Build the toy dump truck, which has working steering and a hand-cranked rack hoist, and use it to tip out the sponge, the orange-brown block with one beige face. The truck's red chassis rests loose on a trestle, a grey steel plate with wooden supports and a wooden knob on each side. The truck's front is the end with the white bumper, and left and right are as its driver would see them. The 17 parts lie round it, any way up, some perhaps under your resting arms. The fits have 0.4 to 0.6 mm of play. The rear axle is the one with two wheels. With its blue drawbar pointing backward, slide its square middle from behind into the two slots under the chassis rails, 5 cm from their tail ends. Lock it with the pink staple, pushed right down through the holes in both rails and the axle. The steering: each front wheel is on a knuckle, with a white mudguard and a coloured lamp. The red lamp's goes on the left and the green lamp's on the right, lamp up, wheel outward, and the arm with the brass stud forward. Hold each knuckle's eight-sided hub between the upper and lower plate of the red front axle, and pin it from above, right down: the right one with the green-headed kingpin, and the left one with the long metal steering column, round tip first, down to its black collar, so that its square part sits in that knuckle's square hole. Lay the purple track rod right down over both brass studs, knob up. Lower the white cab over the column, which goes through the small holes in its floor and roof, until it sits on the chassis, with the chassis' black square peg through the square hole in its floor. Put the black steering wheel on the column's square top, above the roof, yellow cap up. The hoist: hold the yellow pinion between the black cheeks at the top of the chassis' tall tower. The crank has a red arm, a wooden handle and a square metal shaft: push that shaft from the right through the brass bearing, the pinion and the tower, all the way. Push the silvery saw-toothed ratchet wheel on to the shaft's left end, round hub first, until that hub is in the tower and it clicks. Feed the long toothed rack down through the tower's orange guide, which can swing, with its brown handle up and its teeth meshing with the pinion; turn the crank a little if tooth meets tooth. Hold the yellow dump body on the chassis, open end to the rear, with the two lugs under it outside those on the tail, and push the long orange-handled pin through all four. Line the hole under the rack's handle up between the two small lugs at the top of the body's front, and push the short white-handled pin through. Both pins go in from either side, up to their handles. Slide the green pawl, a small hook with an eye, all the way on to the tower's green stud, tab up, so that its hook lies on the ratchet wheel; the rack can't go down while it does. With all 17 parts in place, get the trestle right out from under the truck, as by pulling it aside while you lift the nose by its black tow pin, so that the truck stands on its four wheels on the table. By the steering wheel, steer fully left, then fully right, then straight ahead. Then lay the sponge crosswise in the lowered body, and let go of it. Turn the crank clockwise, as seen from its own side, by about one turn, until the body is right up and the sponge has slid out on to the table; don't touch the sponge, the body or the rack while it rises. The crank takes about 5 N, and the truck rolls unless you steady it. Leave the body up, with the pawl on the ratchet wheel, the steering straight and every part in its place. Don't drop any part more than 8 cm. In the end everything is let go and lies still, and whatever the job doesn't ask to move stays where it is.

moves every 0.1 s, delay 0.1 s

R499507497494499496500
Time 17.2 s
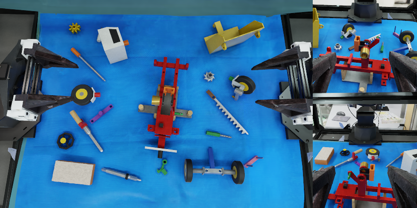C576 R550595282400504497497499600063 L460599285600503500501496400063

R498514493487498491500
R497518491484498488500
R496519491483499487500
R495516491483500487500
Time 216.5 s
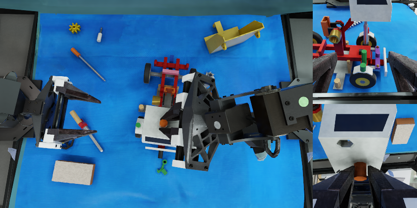C576 R507603268449586506486499401015 L468615271599509493493498400062

R500514498
R499511498
R500508498
R500508498
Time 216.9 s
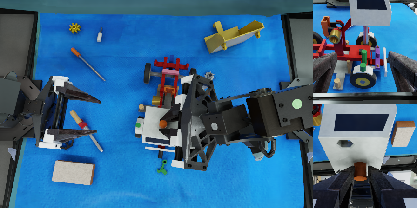C576 R507605268450586506487500401015 L468615271599509493493498400062

R500507498
R500507498
R500506499
R500503499
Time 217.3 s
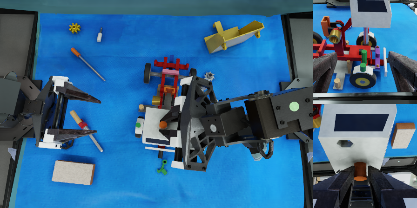C576 R507607268450586507487500401015 L468615271599509493493498400062

hold
hold
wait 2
R500503500
R500506500
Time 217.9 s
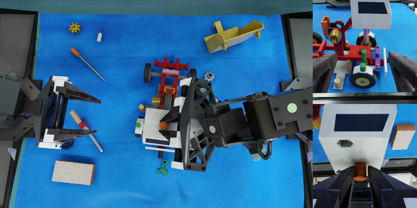C576 R507607267450586507488501401015 L468615271599509493493498400062

R500506500
R500506500
R500507499
R500507500
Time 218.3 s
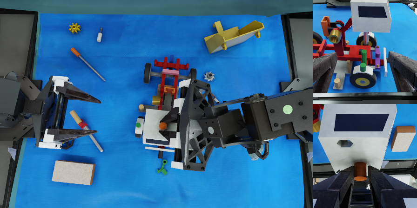C576 R507609267450586507488501401015 L468615271599509493493498400062

R500507499
R500507499
R500506500
R500507500
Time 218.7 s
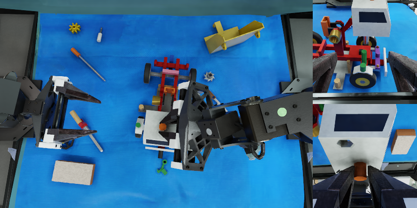C576 R507612267450586507489502401015 L468615271599509493493498400062

R499507500
R500507500
R500507500
R500507500
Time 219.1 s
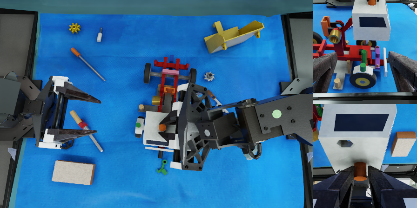C576 R507614267450586507489502401015 L468615271599509493493498400062

R500507500
R500506500
R500507500
R500507500
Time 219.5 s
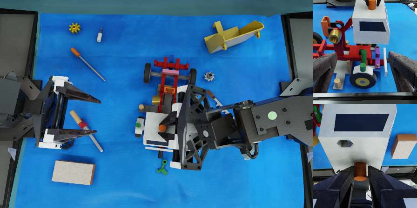C576 R507617267450586507489502401015 L468615271599509493493498400062

R500507500
R500508500
R500507500
R500507500
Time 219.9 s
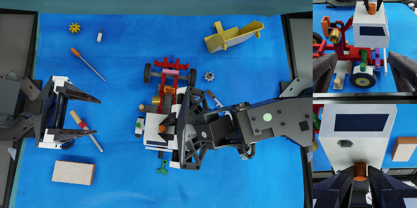C576 R507619267450586507489502401015 L468615271599509493493498400062

R500507500
R500506500
R501507500
R500507500
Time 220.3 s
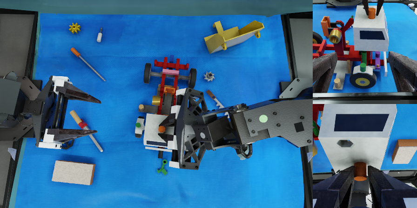C576 R507621267450586507489502401015 L468615271599509493493498400062

R500507500
R500507500
R500507500
R500507500
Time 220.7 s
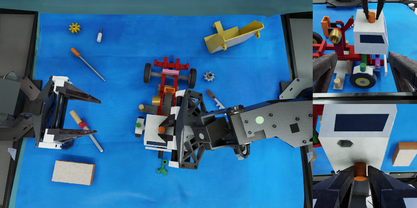C576 R507624267450586507489502401015 L468615271599509493493498400062

R500507500
R500507500
R500507500
R500504500
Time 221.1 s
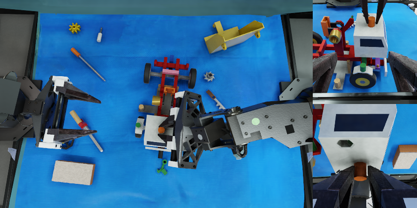C576 R507626267450586507489502401015 L468615271599509493493498400062

hold
hold
hold
R500503500
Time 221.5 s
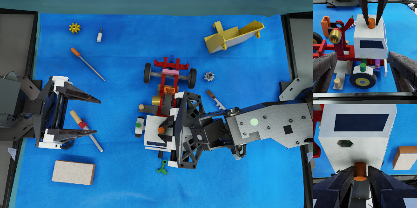C576 R507627267450586507489502401015 L468615271599509493493498400062

R500506500
R500505500
R500505501
R500506500
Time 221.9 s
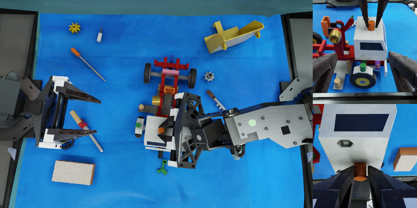C576 R507629267450586507488501401015 L468615271599509493493498400062

R500505500
R500506501
R500507500500500501490
R500506501
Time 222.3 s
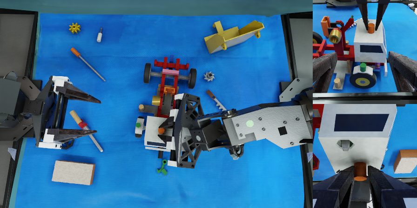C576 R507631267450586507488502401015 L468615271599509493493498400062

R501507500
R501507500
R501505500
R500503500
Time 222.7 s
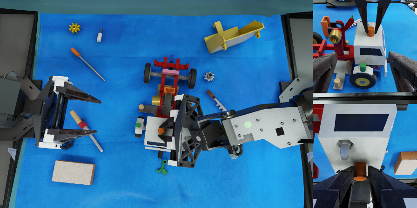C576 R507633267449586507488501401015 L468615271599509493493498400062

R501503500
R501503500
R501503500
R500500500
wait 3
R500500500500500500514 L494505513504498503500
R500500501500500500512 L488511526508495506500
R500500500500500500509 L485515537511493508500
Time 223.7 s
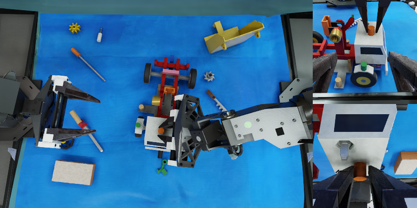C576 R507633267449586507488501401020 L467616272599511494494501400062

L483517540510492510500
L482518540510491511500
L483518536509492510500
R504492500 L483518536508492511500
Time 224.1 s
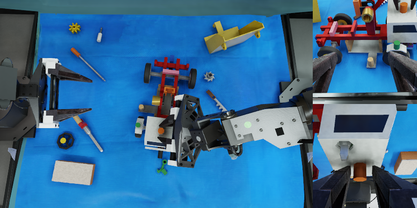C576 R507633267449586507488501401025 L462620285598521505502513401062

R508485499 L482519537509491513500
R510481498 L484517534508491512500
R506476503504500500500 L484518533506491512500
R502473509509501499500 L483519534505490514500
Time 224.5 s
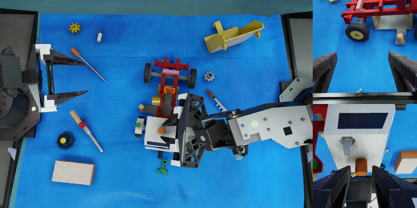C576 R509630268450586508487502401025 L456625297593532517509525404062

R498474510509501500500 L485516530503491513500
R491475515511502500500 L486514530502492514500
R486475520514504499500 L486511533503492515500
R488482517512504498500 L489509528502493512500
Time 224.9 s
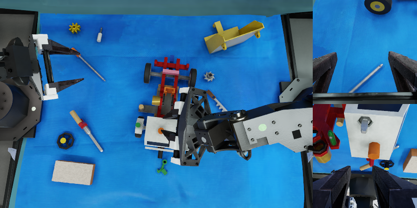C576 R508623272453586520487515402025 L450630308585546528514531406062

R487485517513505498506 L488510529500493514500
R485483520516506498506 L487512531499494517500
R488485516513505499500 L489509527499494513500
R488484517513506499500 L488510528496494514500
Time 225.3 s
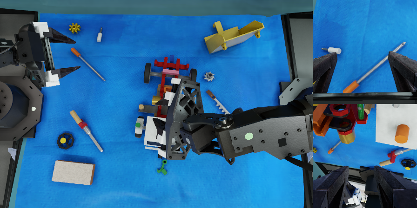C576 R504618278458583537482532407030 L446634318572560534515534407062

R486482519515508498500 L487511530495495516500
R490486516512506499500 L489509525495495512500
R489484516512507500505 L488509526494497512500
R487482518514509500505 L487511530491498515500
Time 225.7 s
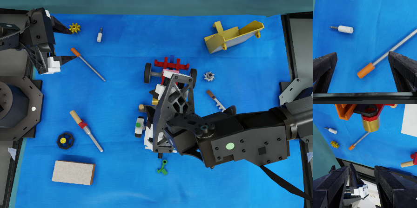C576 R500614283463577552476546415032 L441637326560573534514533407062

R490484515511508500500 L488509526492496511500
R490484517511509500500 L487509527491497511500
R489482520513511501500 L486511529489500513500
R491484517511510502500 L487509526491499510500
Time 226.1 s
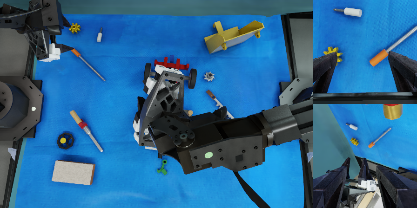C576 R496610288470570565469558425035 L437641335547584527510525404062

R496488512507506502500 L487509527490500509500
R498491507503503502500 L488509528489501509500
R499493505 L486509528488500508500
R499493504 L488508523490501506500
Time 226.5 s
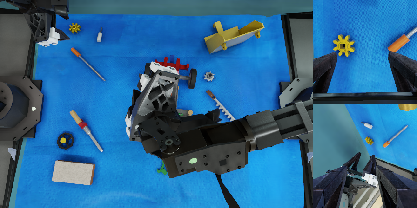C576 R495608290474565572465563431035 L433645345536592515507514401062

R499493504 L491507519492502504500
R499493505 L493506516494502503500
R500495503 L494505513495501502500
R500496503 L496503510496500502500
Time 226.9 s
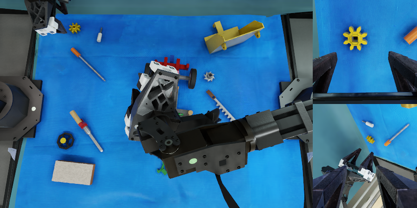C576 R494607290474564572464563431035 L430648351530595506503505400062

R500497503 L496502509496500501500
R500498502 L497501508497500501500
L499502505
L501504502
